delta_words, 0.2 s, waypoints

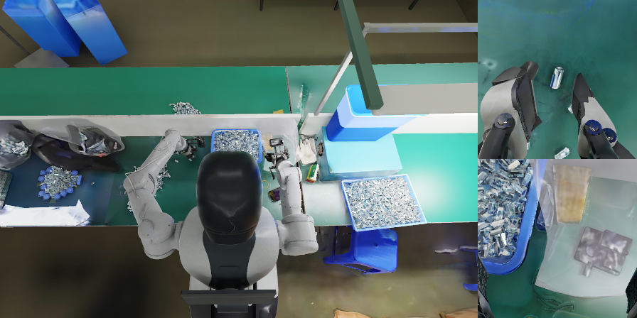R 193 1130 504, -16 59 79, 98 2 18, 121. L -284 1290 547, 25 96 7, 26 0 -96, 26. Camera 1319, 0 93 37, 100 0 0

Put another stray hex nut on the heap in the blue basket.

L right 1 down 9 near 1 tipaway 0 close 1
